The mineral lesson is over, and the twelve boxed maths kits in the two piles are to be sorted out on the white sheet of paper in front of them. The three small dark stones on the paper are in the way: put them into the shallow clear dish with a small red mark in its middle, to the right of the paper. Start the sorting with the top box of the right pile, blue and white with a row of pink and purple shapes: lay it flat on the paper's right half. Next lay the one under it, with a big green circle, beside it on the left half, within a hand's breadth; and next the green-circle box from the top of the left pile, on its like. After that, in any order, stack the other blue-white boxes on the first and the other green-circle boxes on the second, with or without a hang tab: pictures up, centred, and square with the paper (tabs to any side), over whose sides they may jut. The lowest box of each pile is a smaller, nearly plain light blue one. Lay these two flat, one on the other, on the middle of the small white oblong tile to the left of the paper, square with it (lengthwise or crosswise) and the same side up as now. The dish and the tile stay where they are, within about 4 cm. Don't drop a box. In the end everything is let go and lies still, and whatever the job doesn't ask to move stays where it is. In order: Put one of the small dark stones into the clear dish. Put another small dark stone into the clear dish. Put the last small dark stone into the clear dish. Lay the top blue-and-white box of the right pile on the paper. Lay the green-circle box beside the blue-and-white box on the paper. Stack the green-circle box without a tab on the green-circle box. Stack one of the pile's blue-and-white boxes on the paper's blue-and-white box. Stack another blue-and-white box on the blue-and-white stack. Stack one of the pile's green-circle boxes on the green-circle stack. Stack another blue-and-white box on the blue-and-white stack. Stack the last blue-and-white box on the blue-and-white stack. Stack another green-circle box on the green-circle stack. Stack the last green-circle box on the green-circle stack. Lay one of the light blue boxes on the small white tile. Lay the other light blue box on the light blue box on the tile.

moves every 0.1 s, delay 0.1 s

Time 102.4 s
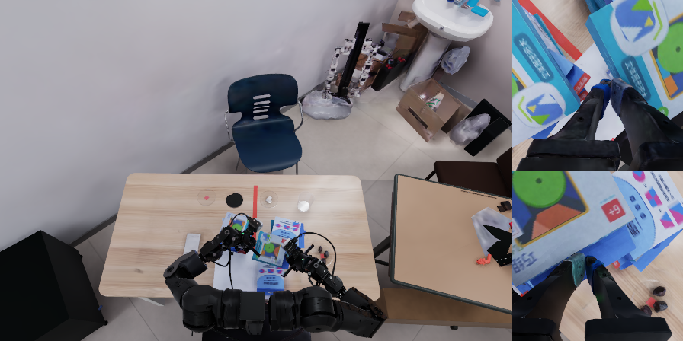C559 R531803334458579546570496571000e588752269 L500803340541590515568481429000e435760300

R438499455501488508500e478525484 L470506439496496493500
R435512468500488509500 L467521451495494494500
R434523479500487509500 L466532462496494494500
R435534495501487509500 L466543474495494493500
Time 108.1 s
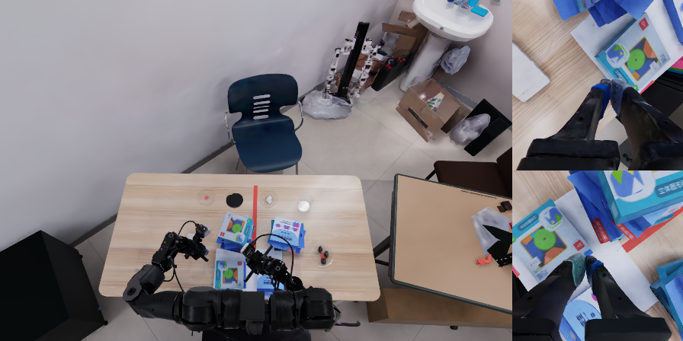C559 R494803338447574540562502579000e561773278 L454805341543590507570472434000e418744289

R517485554501509500500 L518481569502505500500e536518560
R516491548501508500500 L516487561502505500500
R512497532500505500500 L511493543501503500500
R509498523500503500500 L508495529
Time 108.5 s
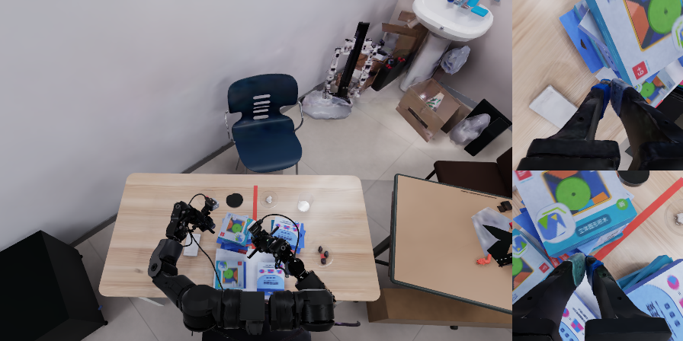C559 R501799356452574546570500572000e559773287 L462800364544589506564473428000e430749307

R503499511 L502498513
R501499505 L498500504
hold
hold
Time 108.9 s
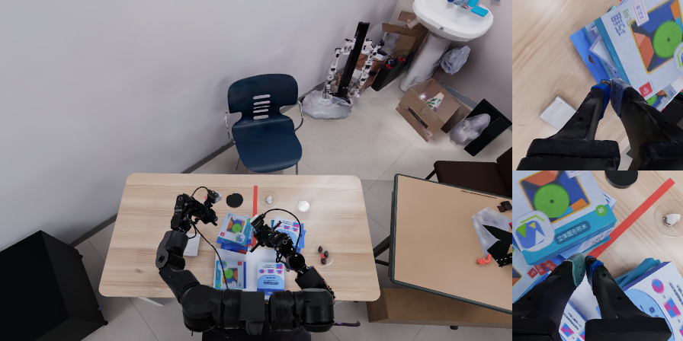C559 R502799358452574546570500571000e558772289 L462799368544589506565473429000e434749312

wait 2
R498512499 L501513498500502501500
R497525499500502500500 L503526498
R496528498 L507527496
R493523497 L507522494
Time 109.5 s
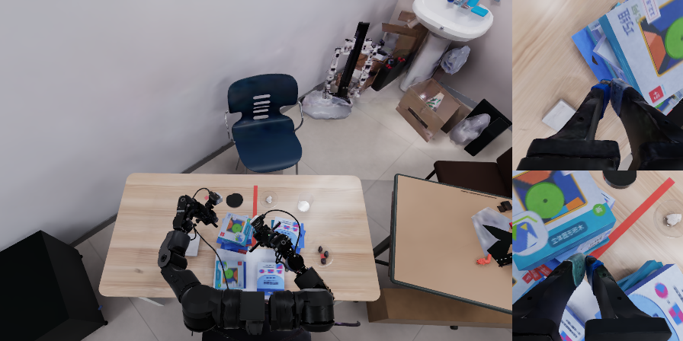C559 R501803359452574548571500570000e557773289 L462805368543590506564474427000e435750312

R490511502 L510511495
R488505503 L513506494e498499499
R484499505 L517501494e497498499
R481497506 L518498494
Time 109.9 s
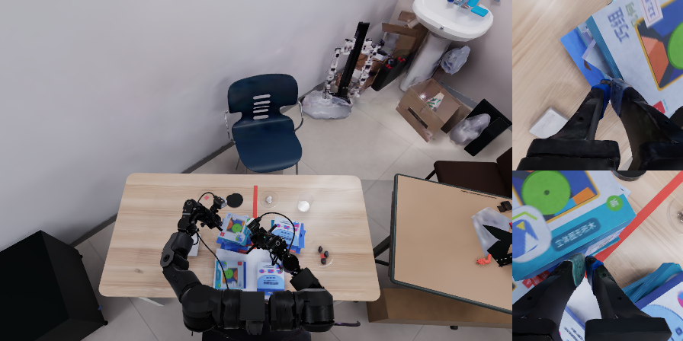C559 R497809360454575547572500569000e554773289 L466809366541591505565475428000e436751311

R484485502 L515487495
R486473498501497503500 L516478494500502495500
R484471491503495505500 L515479489500501494500
R484474488504495507500 L515483484502500493500
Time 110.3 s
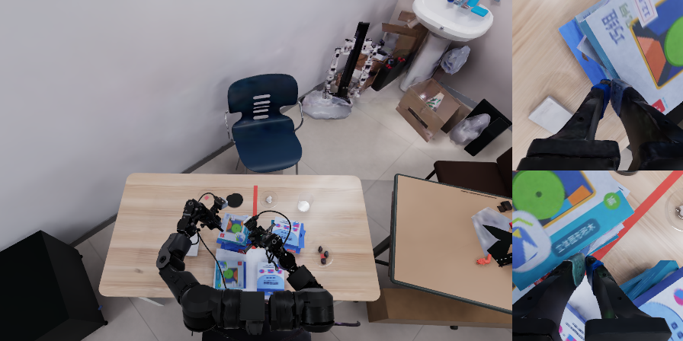C559 R497805359458578546572498569000e552773290 L465804363537593505567477430000e432750308

R484480474503494506500 L514487470501499493500
R483481465502493506500 L513489460500498493500
R482481457502491506500 L513489450500497493500
R482481451502490506500 L513489445501496492500
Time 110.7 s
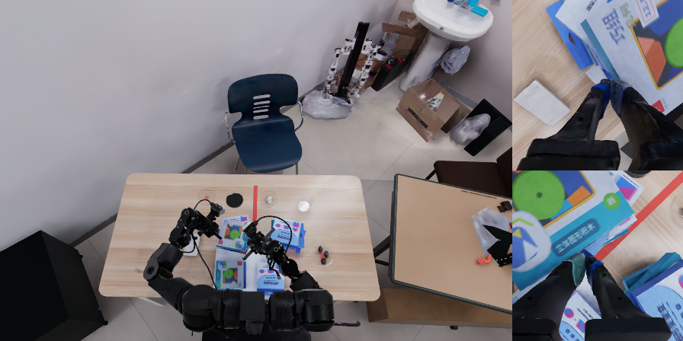C559 R496801348455578544569498573000e556774284 L464801351538592509572477434000e422746297

R481486445502489506500 L512494437501496492500
R480491440501489506500 L511500431500496493500
R481502449500489506500 L511510438498497493500e486472461
R481509459501490507500 L512517448497497493500e493480474
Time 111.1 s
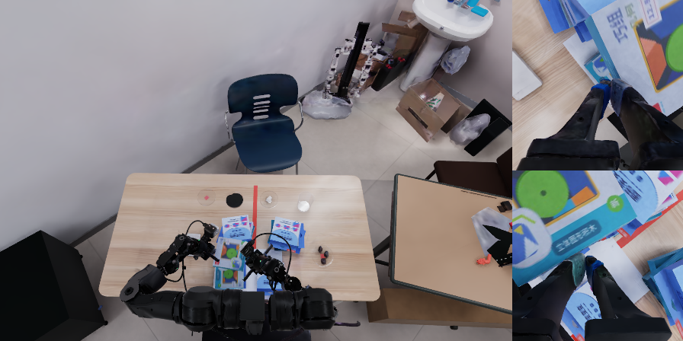C559 R493802330452578539562498579000e560774275 L462801332538591515577478440000e414739282

R482524476502490507500 L512533463498496492500
R481538484500489507500 L511545470498495492500
R483543497500490506500 L512551483497494492500
R484542506500491505500 L513550492497494492500
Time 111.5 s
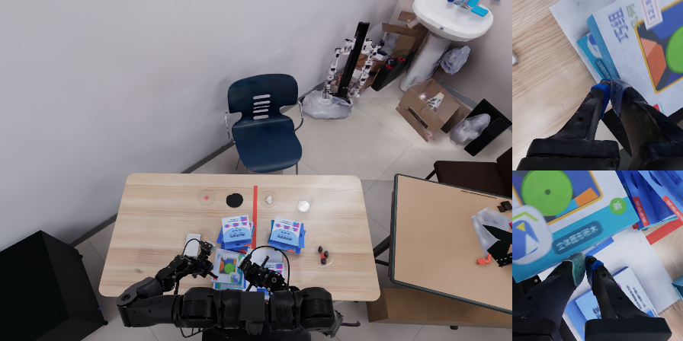C559 R491816322447578533552499586000e563773271 L459816322538591519581477447000e413738276

R485530508501495505500 L514538499499497492500
R486521504501497506500 L514528498500499493500
R485506499501497506500 L514512498500501494500
R486495499501498505500 L515501499500501495500
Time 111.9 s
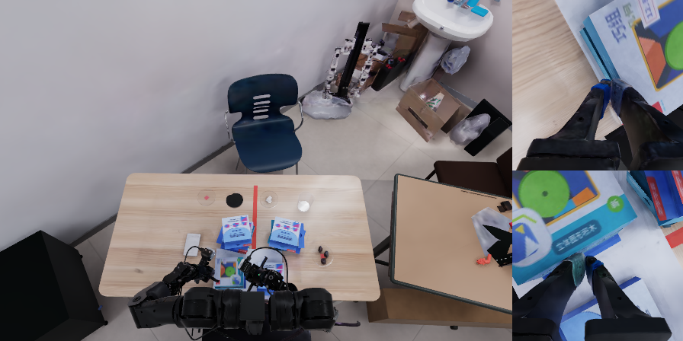C559 R490831324445578530548499588000e560774274 L459831321539590519584474451000e417748276

R485489499501498506500 L514496500501501495500
R485490499501498506500 L515496500501501495500
R486490499501498506500 L515496500501501495500
R486490499501498506500 L515496499501501495500
R486489498501498506500 L515496499500501494500
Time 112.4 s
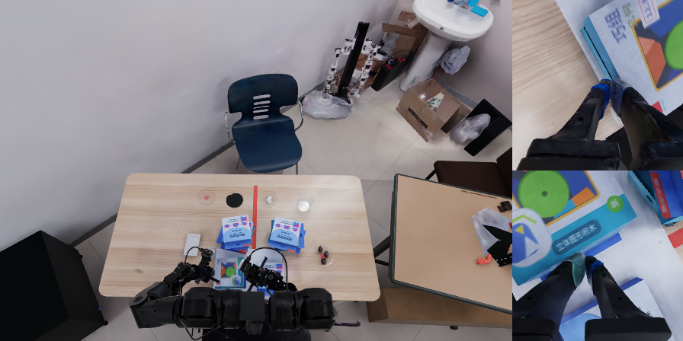C559 R490832324445578530547499588000e560774274 L459832321539590520584475451000e418749276

R485489498501498506500 L515495500501501494500
R485490496501501506500 L515499499500504494500
R485491494501504506500 L515502499500507495500
R490496494501502506500 L509504500500505495500
R494501495501499506500 L503504501501502495500
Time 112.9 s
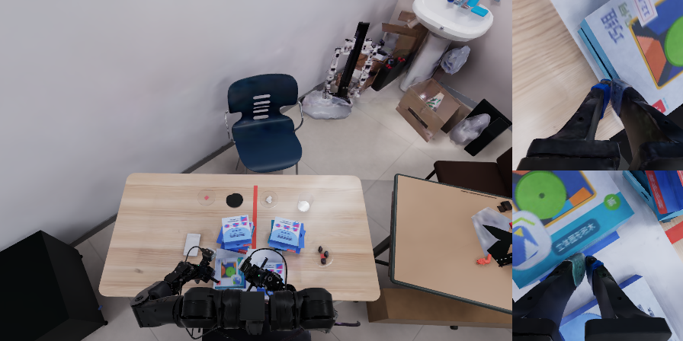C559 R491832324447577534552498585000e560774273 L459833321541590517580473447000e418750277

R501502496500498506500 L496503500501501496500
R508502496499498504500 L489502500
R510489496 L488489500
R509477497 L490476501
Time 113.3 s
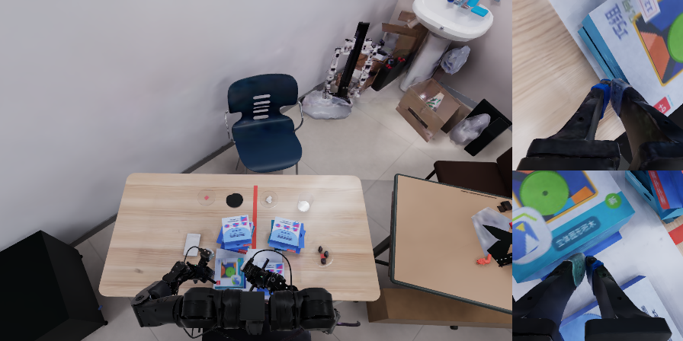C559 R492832323442574533550501587000e562773273 L458833321546587517578470446000e418750277

R511465508500504501500 L503466512502502501500
R518463516499507500500 L515464521504504501500
R530459525498510499500 L529457534508506500500
R535455529498512500500 L536453540510507501500
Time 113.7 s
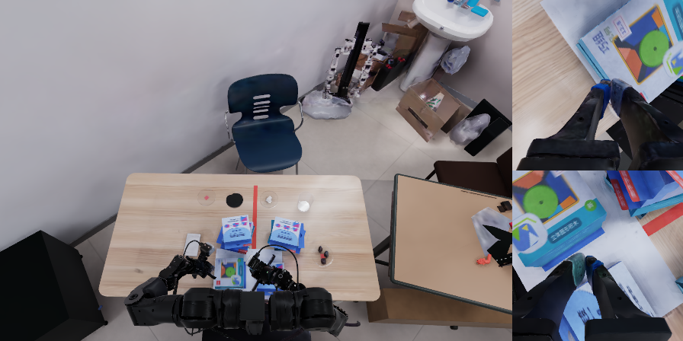C559 R500818328445576534557504582000e569770272 L462820326545588517576473441000e416746279

R543458533499513500500 L543455544511508501500
R547462534498513500500 L551459544511509500500
R554475535498514499500e517488503 L556472545511508500500
R557484536499513499500e515488502 L560482544511508501500
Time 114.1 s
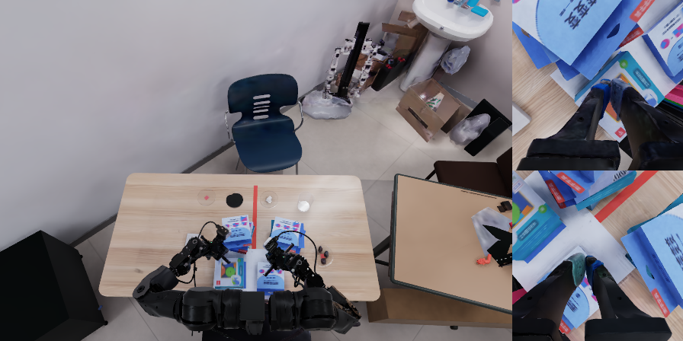C559 R519804340451577541571508570000e576765273 L480805343545586524569484429000e423752290

R560498534498513499500 L561495542509508501500
R562507534496514498500 L560501543509508502500
R558511533497514499500 L555508540508507503500e553514537
R555512533498513500500 L553511537507507503500e553508532
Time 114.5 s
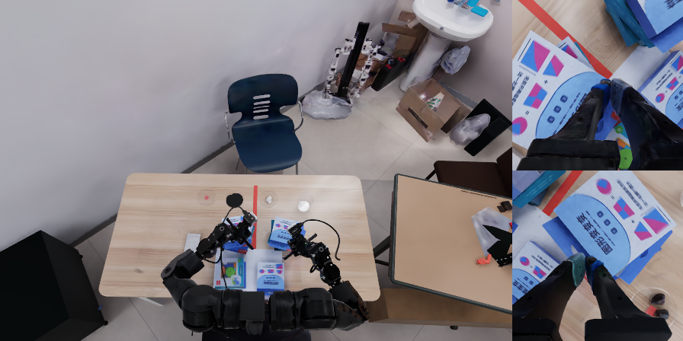C559 R542805352460580545582510556000e580762276 L503806358544585530561496421000e440760304

R542512524498510500500 L540511528504505501500
R532508519498508499500 L528508521503504501500
R515503509499503500500 L511504512
R506500504 L502502504
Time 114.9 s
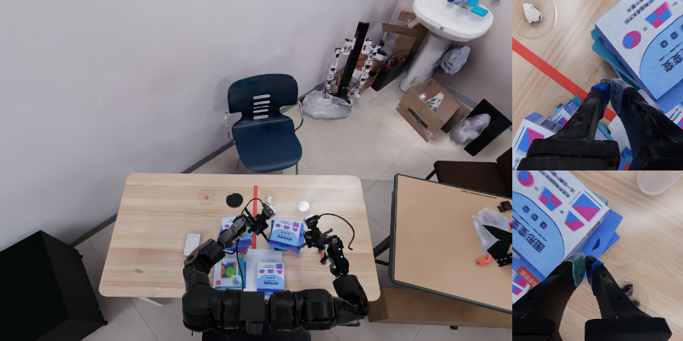C559 R555809359465581547588511547000e581761279 L515810367544584531556501417000e453762312

hold
hold
hold
R500511501 L502511501
R499522501500501500500 L505523501
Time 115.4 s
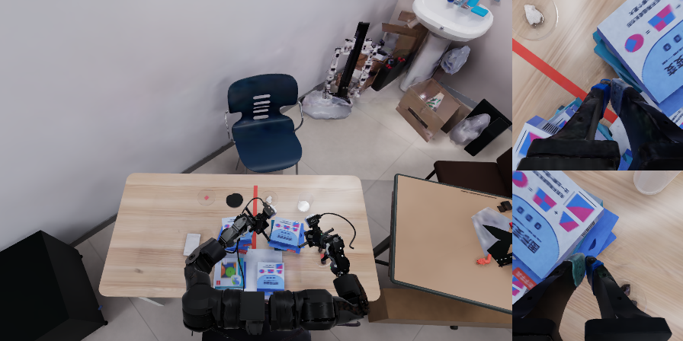C559 R556810360464580548588511547000e580761280 L516810367545583532556501417000e455762312

R496525499 L506525498
R492520500 L506522495
R489510503 L510512495
R486504503 L513505495
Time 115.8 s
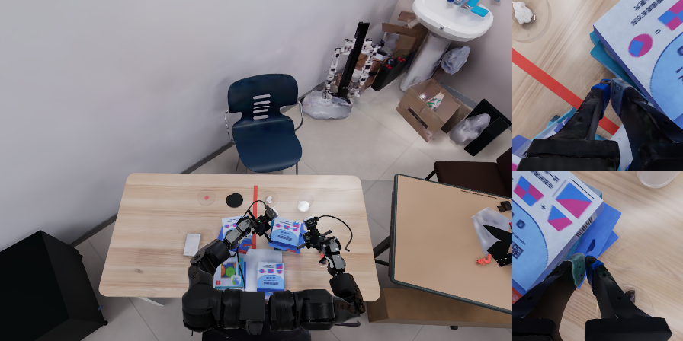C559 R554817360465581547588512546000e578763281 L518817367545584532556501417000e458763312

R484499504 L517500495
R482497505 L518499495
R483487502 L515488494
R483477499502497503500 L513478492500502498500
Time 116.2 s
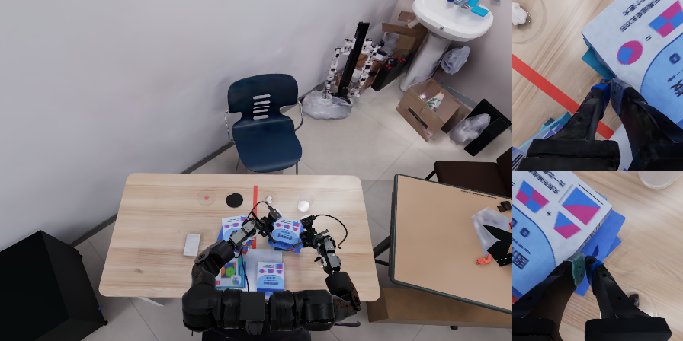C559 R552818361469583546590509543000e576765282 L520818367541585533558504419000e461763312

R482476492503496504500 L512477485500503495500
R481481486503495505500 L511481478500502494500
R476486471501493505500 L507485463499501494500
R475487461501493505500 L505485453500501494500e475508481
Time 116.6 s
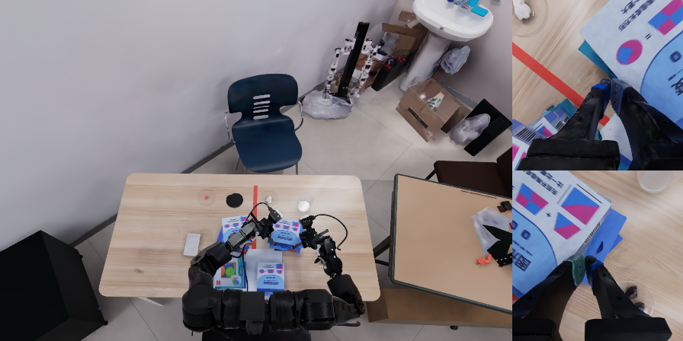C559 R551811358470583547589507545000e579763278 L519813362539586534559505420000e456764310

R471487451501491505500 L502486442500502495500e471509474
R470488445501490505500 L500487435499502495500
R469494443501490506500 L499494432499502494500
R468500444501490506500 L499500432499502494500
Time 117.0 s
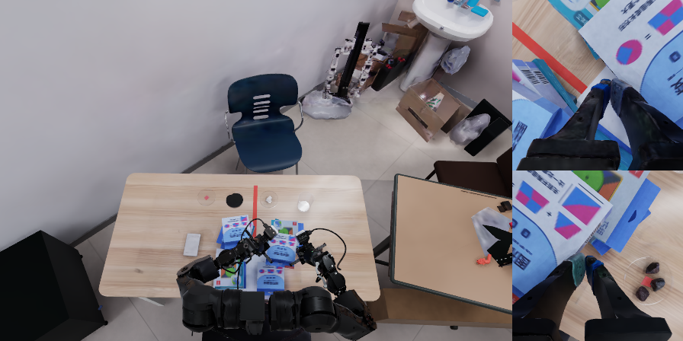C559 R545809338467583545585506552000e583757265 L512810340537585536562506422000e444767299

R467514453500490506500 L498515441499502495500
R467524463500490506500 L498526451499501494500
R466536475499491507500 L497538466498501495500
R467543484499491507500 L497545475498501495500
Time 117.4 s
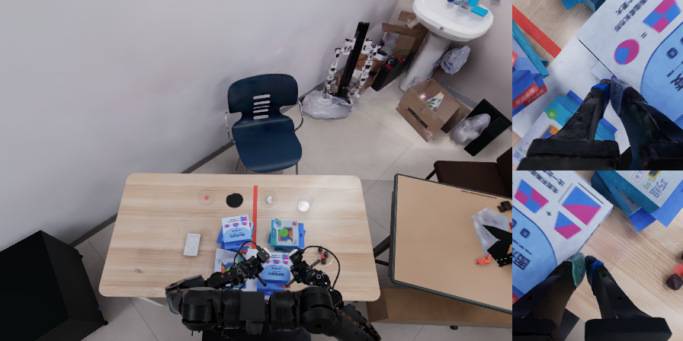C559 R538821324464584541580505560000e582756258 L506821323537585537564505423000e437768287

R472535492500494507500 L502536486499501495500e506507478
R478524495500496507500 L507526490499502496500e510509483
R483509498501497506500 L512510495499501495500
R483499499501497506500 L513499497500501495500
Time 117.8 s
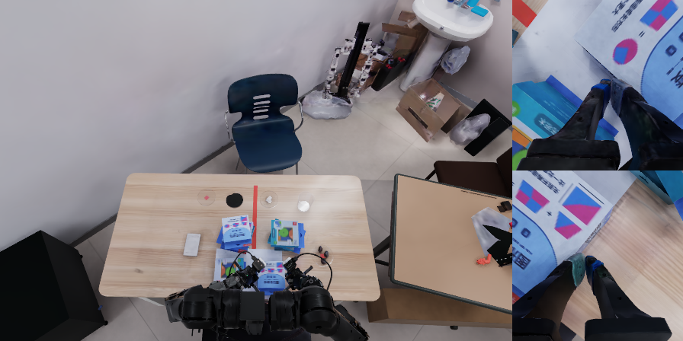C559 R535833322461584539578507563000e577761258 L503833320537586536564505423000e437769281

R484494499501498506500 L513494499501501495500
R484494499501498506500 L513493499501501495500
R484494499501498506500 L513493499500501495500
R484494498501498506500 L514493499500501495500
R484494498500498506500 L514493499501501495500
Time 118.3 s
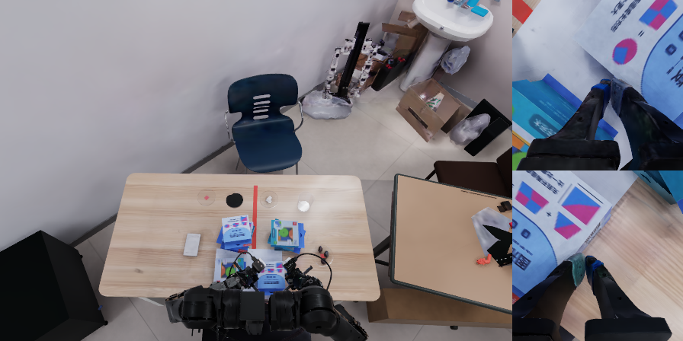C559 R535833322461584539577507563000e577762259 L503834320536586535564504424000e438769280

R484494498500498506500 L514493499501502494500
R484496499501500506500 L514495501501504494500
R484499499501502506500 L513498504501506495500
R489502499501501506500 L508501504500504495500
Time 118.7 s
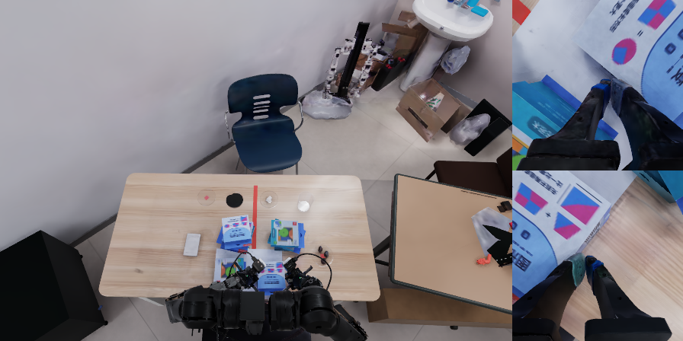C559 R535834323462583541579506561000e577762259 L503835320538586534562504422000e438769281

R494504498500498506500 L503503502500502495500
R502504497499498504500 L496502500500501496500
R508502496499498503500 L490501500
R509489496 L488489500
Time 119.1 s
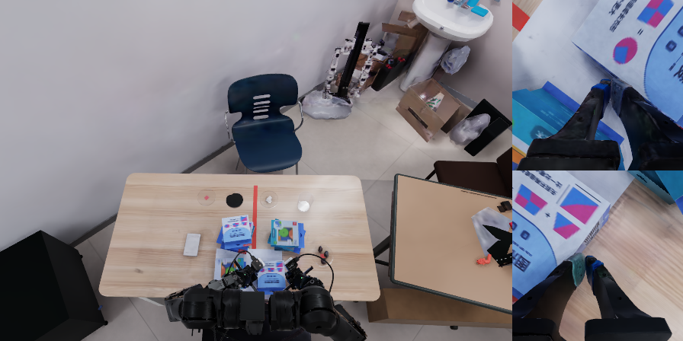C559 R535835323457580541578511562000e577761259 L503835321543584534560501420000e436768281

R509476498 L488476500
R495467510500498500500 L487466510501498499500
R484465520500496500500 L481464518501496499500
R473457534502495501500 L470459529501494500500
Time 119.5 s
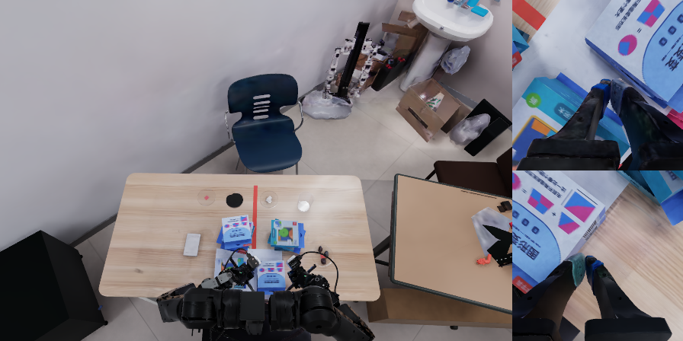C559 R535825325456582537576513564000e580760262 L497825323543584534562500421000e430763281

R468452543503494501500 L466453534501493500500
R462454548503494501500 L460455540502493501500e480478503
R459459548502494501500 L458460541503494501500e483479503
R456472552502493501500 L453473545502493501500
